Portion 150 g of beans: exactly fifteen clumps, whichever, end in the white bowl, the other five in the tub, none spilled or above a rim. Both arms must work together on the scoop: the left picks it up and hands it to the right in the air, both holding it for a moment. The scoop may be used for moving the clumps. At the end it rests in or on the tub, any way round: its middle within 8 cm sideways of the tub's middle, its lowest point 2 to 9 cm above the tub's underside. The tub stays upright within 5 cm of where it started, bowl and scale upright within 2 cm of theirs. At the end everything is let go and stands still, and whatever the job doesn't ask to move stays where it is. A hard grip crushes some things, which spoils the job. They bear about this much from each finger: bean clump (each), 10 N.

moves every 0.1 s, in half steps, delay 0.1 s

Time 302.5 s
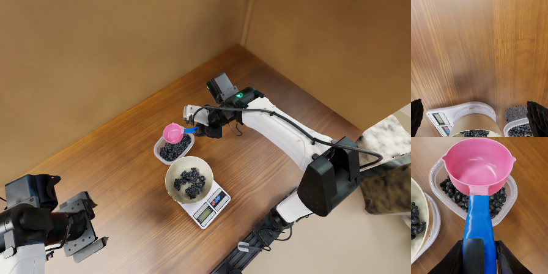C565 R491654325443582504502496600024 L428644252503600507448496585095

R504534502493500498490 L497502497
R504534502493500498490
R504530499493500498490
R504524499493500498490
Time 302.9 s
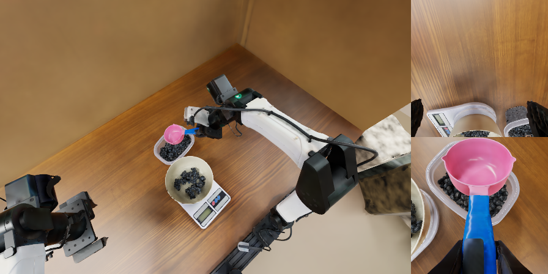C565 R491656326443582504502496600024 L428644252502600506448496586095

R503520497493500498490
R502518499493500498490
R502518499493500498490
R502518499493500498490
R502516499493500498490
R502516499493500498490
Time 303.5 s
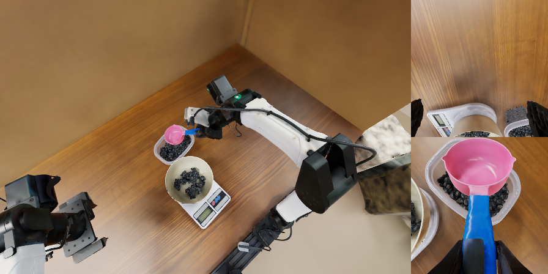C565 R491657326443582503502497600024 L427644252502600506448496585095

R502512499
R502508499
R502508499
R502506499
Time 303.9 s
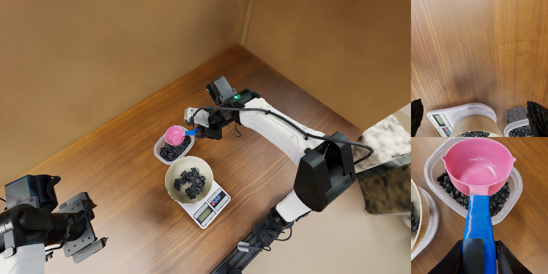C565 R492659326444583502502498600024 L427644252502600506448496585095

R502504499
hold
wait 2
R503526500500500503490
R505548503501498504490
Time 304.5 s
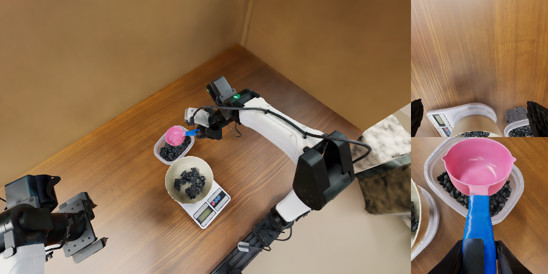C565 R492659326443582502502499600024 L427644252502600506448496585095

R507544499
R506544498
R502538499503498503490
R502534499
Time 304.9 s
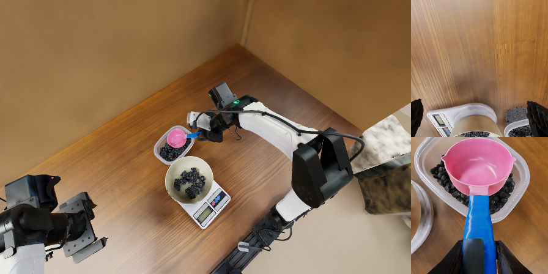C565 R492667327442581502501498600024 L427644252502600506448496585095

R503534495
R500530500
R502528499
R502520499
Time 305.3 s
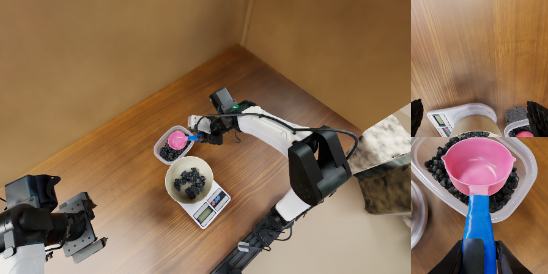C565 R493671327442581502501498600024 L427644252502600506448496585095

R502518499
R500518500
R500522497
R500522497
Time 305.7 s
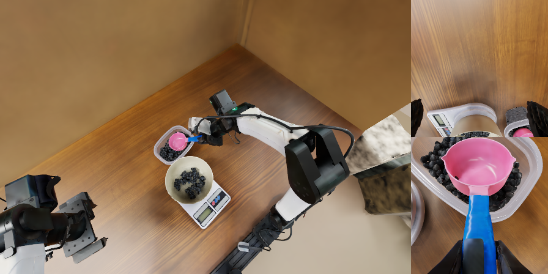C565 R493674326442581502501498600024 L427644252502600506448496585095

R500518497
R500512500
R500508500
R500506500
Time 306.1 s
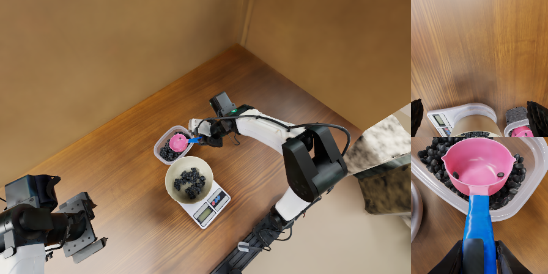C565 R493676326442581502501499600024 L427644252502600506448496585095

R500504500
hold
hold
hold
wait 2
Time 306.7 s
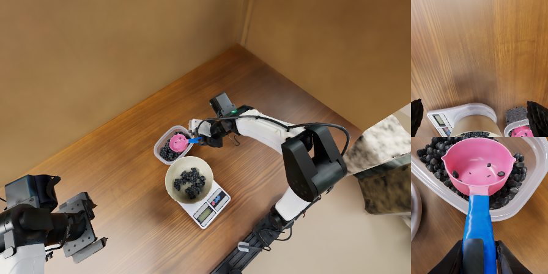C565 R493676326442581502501498600024 L427644252502600506448496585095

hold
hold
R500500500500502500534
R500500500501502502534
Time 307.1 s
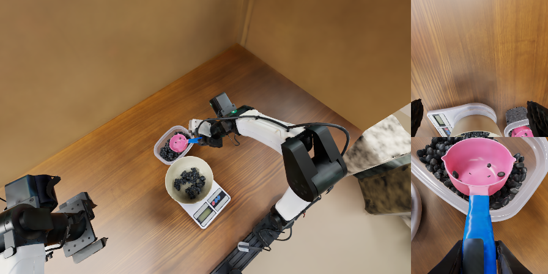C565 R493677326441581502501498600032 L427644252502600506448496585095

R506462500500502500525
R511422498
R511380506
R503344524516500510500
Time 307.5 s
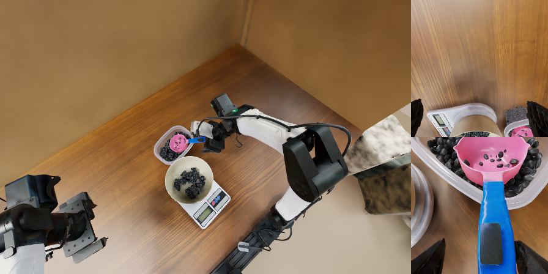C565 R496673323445584496502506600057 L427644252502600506448496585095

R496376525518498511500
R493422519516498510500
R494462508510498505500
R497470505507500502500
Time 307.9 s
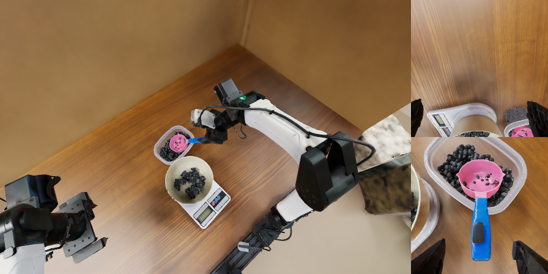C565 R496661326442582500501501600057 L427644252502600506448496585095

R497470505505500503500
R497470505505500503500
R497470505507500502500
R497470505508500503500
R497470505508500503500
R497470505505500503500
R497470505505500503500
R497470505508500503500
R495470507508500503500
R495470507508500503500
R495470507508500503500
R497470505508500503500
R495470507508500503500
R495470507508500503500
R497470505508500503500
R497470505508500503500
R495470507508500503500
R497470505508500503500
R497470505508500503500
R497470505508500503500
R495470507508500503500
R497470505507500505500
R497470505505500503500
R497472505505500503500
R495472507507500502500
R495472507508500503500
R495472507508500503500
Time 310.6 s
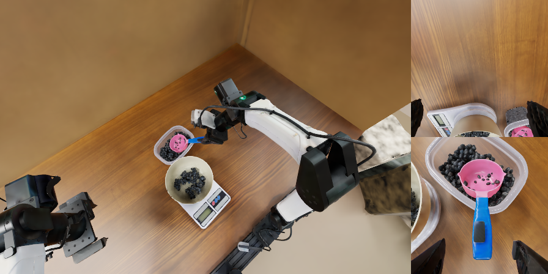C565 R496661325443582500501501600057 L427644252502600506448496585095

R495472507507500505500
R495472507505500503500
R495472507507500502500
R495472507508500503500
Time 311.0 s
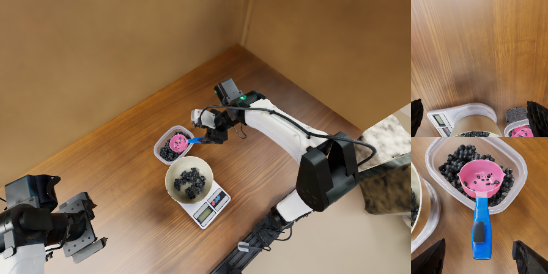C565 R496661326443582500501501600057 L427644252502600506448496585095

done
